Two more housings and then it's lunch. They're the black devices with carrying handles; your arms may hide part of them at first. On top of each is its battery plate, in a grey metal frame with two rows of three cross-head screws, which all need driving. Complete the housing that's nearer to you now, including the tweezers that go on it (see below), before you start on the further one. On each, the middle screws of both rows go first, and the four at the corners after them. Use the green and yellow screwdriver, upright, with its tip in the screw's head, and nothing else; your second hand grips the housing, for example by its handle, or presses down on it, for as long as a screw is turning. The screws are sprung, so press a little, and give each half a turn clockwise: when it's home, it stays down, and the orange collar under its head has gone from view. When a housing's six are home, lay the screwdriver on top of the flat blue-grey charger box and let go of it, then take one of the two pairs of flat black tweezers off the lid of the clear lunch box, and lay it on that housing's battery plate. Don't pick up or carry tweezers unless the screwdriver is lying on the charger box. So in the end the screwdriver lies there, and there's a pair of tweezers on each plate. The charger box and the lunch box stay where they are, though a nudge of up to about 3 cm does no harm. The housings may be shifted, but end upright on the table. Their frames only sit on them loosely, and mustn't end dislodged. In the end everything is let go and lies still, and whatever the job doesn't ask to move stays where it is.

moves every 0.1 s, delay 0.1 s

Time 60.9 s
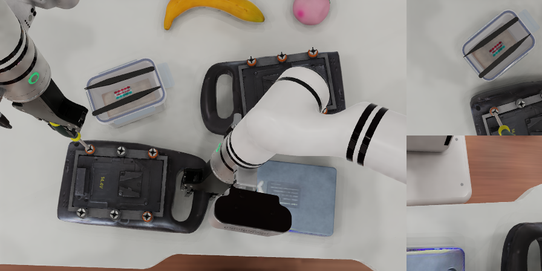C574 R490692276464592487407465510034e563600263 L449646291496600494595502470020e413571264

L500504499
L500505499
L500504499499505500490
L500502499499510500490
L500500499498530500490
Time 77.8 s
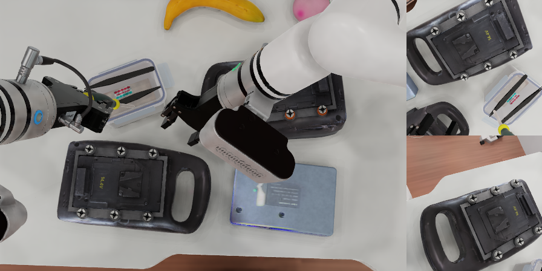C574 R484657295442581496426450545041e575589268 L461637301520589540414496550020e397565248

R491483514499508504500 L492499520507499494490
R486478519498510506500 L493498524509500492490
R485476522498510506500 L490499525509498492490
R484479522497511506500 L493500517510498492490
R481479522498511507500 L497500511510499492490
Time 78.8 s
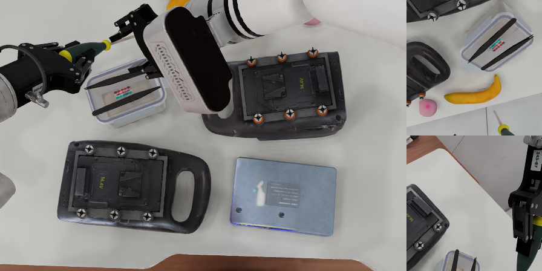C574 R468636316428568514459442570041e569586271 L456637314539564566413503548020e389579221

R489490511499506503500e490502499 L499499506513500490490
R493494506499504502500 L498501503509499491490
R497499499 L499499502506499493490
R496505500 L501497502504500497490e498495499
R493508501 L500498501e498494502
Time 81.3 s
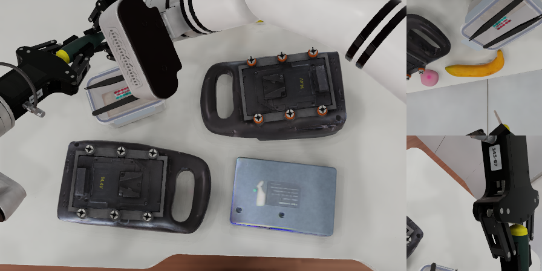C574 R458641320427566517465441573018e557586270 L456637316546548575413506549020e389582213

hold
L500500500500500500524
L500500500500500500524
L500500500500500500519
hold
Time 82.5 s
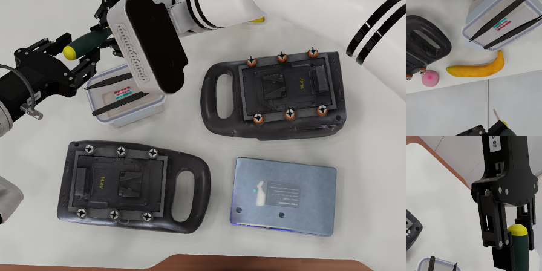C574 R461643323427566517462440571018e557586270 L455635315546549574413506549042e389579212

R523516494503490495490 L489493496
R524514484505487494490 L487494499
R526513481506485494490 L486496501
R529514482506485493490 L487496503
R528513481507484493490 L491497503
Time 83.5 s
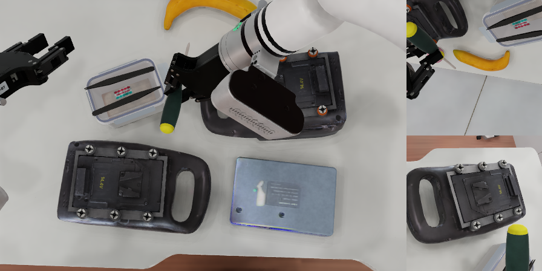C574 R486657304441581496421443523018e571589269 L449632314546549574417553517042e386568212

R528513481507484492490 L497499502477474460500e500503497
R528512481507484492490 L498502499475474460500e500503497
R528512480507484493490 L497500501477474461500
R529513481507484493490 L498503499475473459500
R529513481507484493490 L498503499475474460500
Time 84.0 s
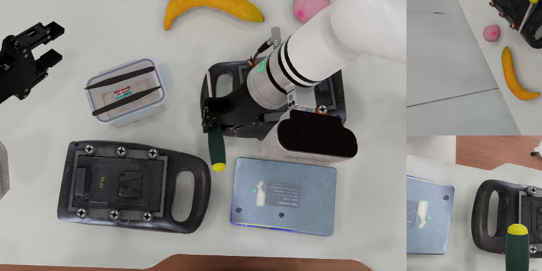C574 R500664293455589491412454491018e579589268 L449633314547549574485587453042e386568213

R528512481507485493490 L497498503477473461500e505523486
R528513481507485493490 L500504504485484479481e506535486
R528513481507484493490 L502511505487490488481e508544489
R528513482507484492490 L505522510484493494489e510555500
R526512482507484493490 L507532515481494498500e513563511
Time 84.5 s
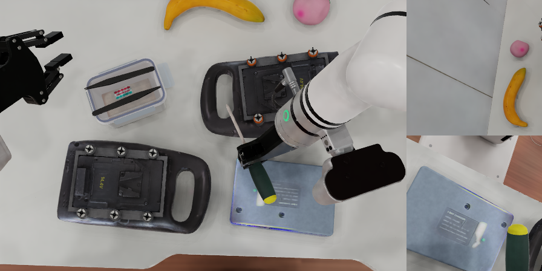C574 R514671283470595492414469460018e585589266 L450635315546552572522572434024e387564221

R516507490504491496490 L506525513485495499500e513567501
R513509493504492496490 L508529514483496500500e515574504
R514513492506487495490 L510531515482496500500e517579507
R511511492504490496490 L508516516490498502500e513587489
R510512495505490495490e498507497 L510515513489499502500e510596484
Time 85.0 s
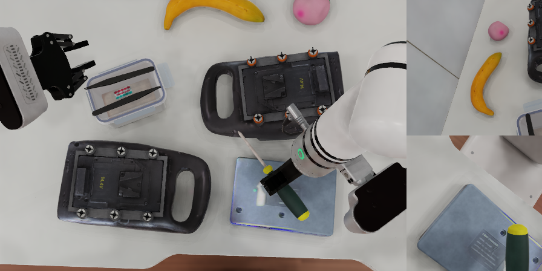C574 R521676277479598495422480441018e587589265 L454649321541570558526552419024e394558243

R511517493507485494490 L507526510483499502500e511602489
R512520490506483493490 L511518515484499501500e506613484
R511520492506484493490 L515519509482501500500e499624478
R508518494506487495490 L505526503476502501500e500625481
R505515495505489497490 L501527504472504499500e508621488
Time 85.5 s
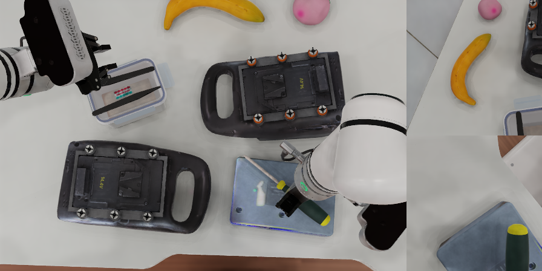C574 R527686274492600502439497421018e585592264 L458663323530584545532535412024e408554260

R503513497503494498490 L501524505470506497500e516617494
R500511498 L500523505466508495500e528612501
R499508499 L499517506467511493500e530606501
R500505499 L498511507468514491500e532601501
R500502500500499500518 L494508509470514490500e529599498
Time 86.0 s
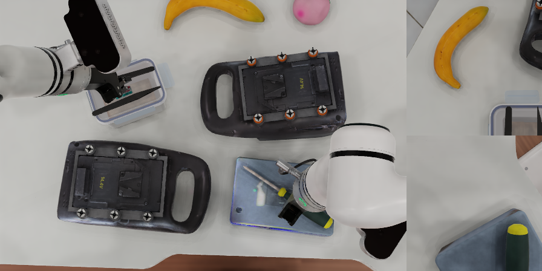C574 R528690273493600505443500418018e584594263 L460672322522590538540527412024e415559266

R501501500500499500518 L493507509470514490500e529598498
R500501500500500500514 L495507509470514490500e529598498
L495507509470514490500e529598498
L496507508470514490500e529598498
L496507508470515490500e529598498
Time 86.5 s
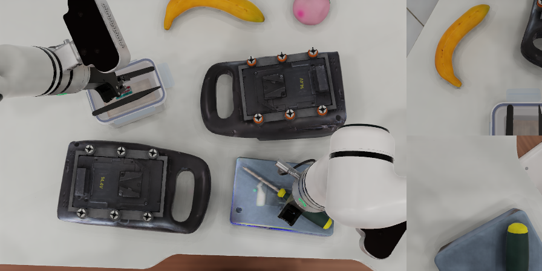C574 R528691273493600505443500418034e585594263 L460672322522590538540527412024e415559266

L496507508470515490500e529598498
R501494500 L496507508470515490500e529598498
R501487500 L496507508470515490500e529598498
R504476503 L496507508470515490500e529598498
R509468504 L496507508470515490500e529598498
R509476505 L496507508470515490500e529598498
R513478506 L496507508470515490500e529598498
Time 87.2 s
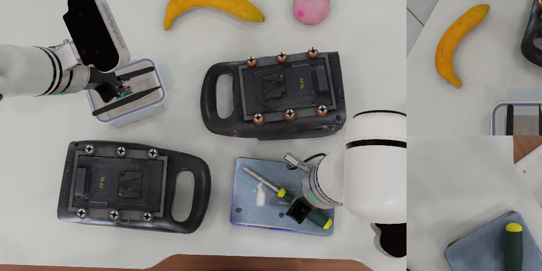C574 R531680274493600504443500418034e589588264 L460672322522590538540527412024e415559266

R517474506 L496507508470515490500e529598498
R521472508 L496507508470515490500e529598498
R519475507 L496507508470515490500e529598498
R517480506e515489496 L496507508470515490500e529598498
R514484505e512493495 L496507508470515490500e529598498
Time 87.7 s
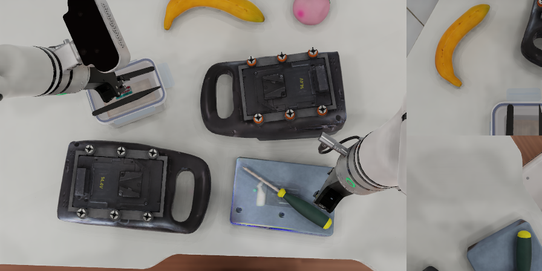C574 R539668276493600505444500417034e596580264 L460672322522590538540527412024e415559266

R511488502 L496507508470515490500e529598498
R508490502 L496507508470515490500e529598498
R506492502 L496507508470515490500e529598498
R505493502 L496507508470515490500e529598498
R504494501 L496507508470515490500e529598498
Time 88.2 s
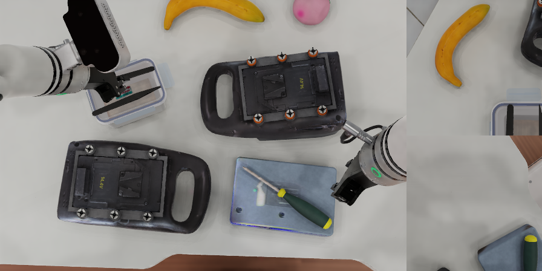C574 R544663277493600505443500418034e600577262 L460672322522590538540527412024e415559266

R504495501 L496507508470515490500e529598498
R503495501 L496507508470515490500e529598498
R503495501 L496507508470515490500e529598498
R503495500 L497507508470515490500e529598498
R503496500 L496507508470515490500e529598498
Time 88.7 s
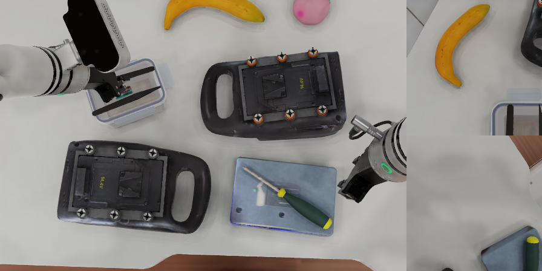C574 R545661278493600505443500418034e602576262 L460672322522590538540527412024e415559266

R501497500 L496507508470515490500e529598498
L496507508470515490500e529598498
L496507508470515490500e529598498
L496507508470515490500e529598498
L497507508470515490500e529598498
L497507508470515490500e529598498
L496507508470515490500e529598498
L496507508470515490500e529598498
L497507508470515490500e529598498
L497507508470515490500e529598498
L496507508470515490500e529598498
L497507508470515490500e529598498
L497507508470515490500e529598498
L497507508470515490500e529598498
L497507508470515490500e529598498
L497507508470515490500e529598498
L497507508470515490500e529598498
L497507508470515490500e529598498
L497507508470515490500e529598498
L497507508470515490500e529598498
L497507508470515490500e529598498
L497507508470515490500e529598498
L497507508470515490500e529598498
L497507508470515490500e529598498
L497507508470515490500e529598498
L500500500495479491500
L500500500490458482500
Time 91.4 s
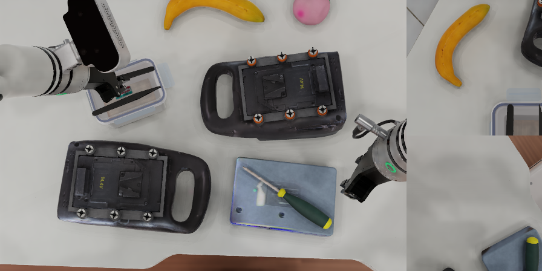C574 R546660278493600505443500418034e602575262 L460672322522590538553522418024e414561266

L499502499489453480500
L499502498489453480500e485523488
L499502498489453480500e486525487
L498505494488453480500
L500504495488454480500
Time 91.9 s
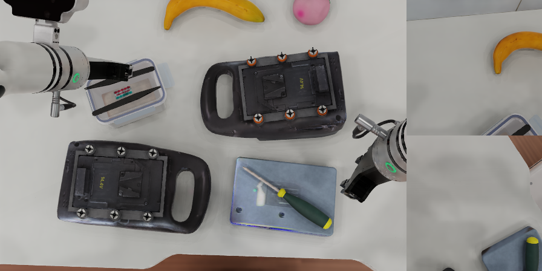C574 R546660278493600505443500418034e602575262 L459672323521590539598479495024e409569261

L502502497489454479500
L500502498489453480500
L499502498488453480500
L501501498489454480500
L500502498489453480500
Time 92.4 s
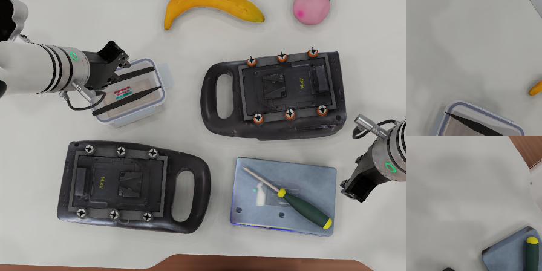C574 R546660278493600505443500418034e602575262 L459671323521590539548456576024e407576258

L501502497489454480500
L502502497489454479500
L501502498490473487500e502503501
L501503499492493495500e505495507
L500500505490496495500
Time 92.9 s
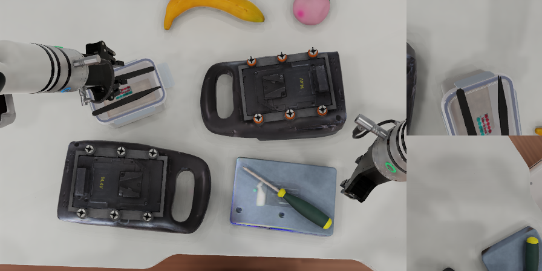C574 R546660278493600505443500418034e602575262 L459672322522591534484469594024e408580257

L501502504487495493500
L504500502491496495500
L505501500491496495500
L503502502487495493500
L504501502491496495500
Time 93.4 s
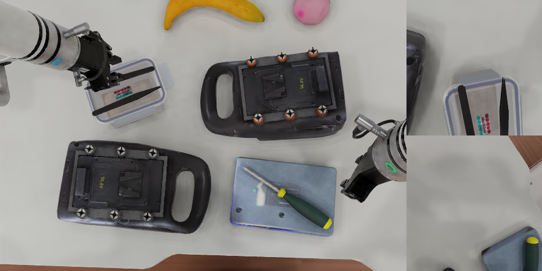C574 R546660278493600505443500418034e602575262 L457674324528594517474491596024e415580262

L508500500494498496500
L503501500493498496500
L502500500496498497500
L506500499
L503500500
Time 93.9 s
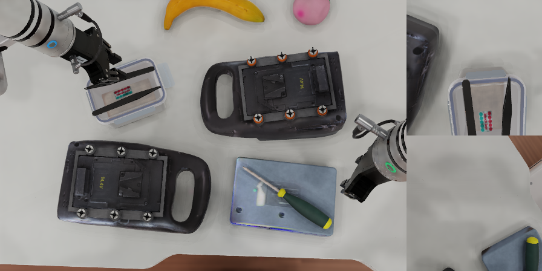C574 R546660278493600505443500418034e602575262 L459674324533594510471500596024e422581266

hold
hold
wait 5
L500502500
L501504500
L500506501
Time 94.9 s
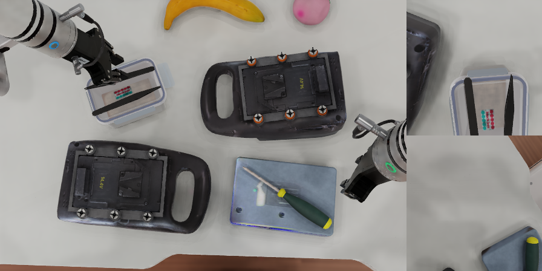C574 R546660278493600505443500418034e602575262 L459674324533594510471500596024e422582266

L499506501
L500505501500499500500
L500506501
L500504502
L501504502
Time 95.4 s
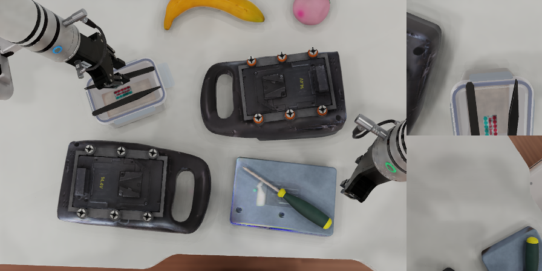C574 R546660278493600505443500418034e602575262 L459677324533594509471501596024e423583267

L500504502
L500505502
L500505502
L501505502
L500505502
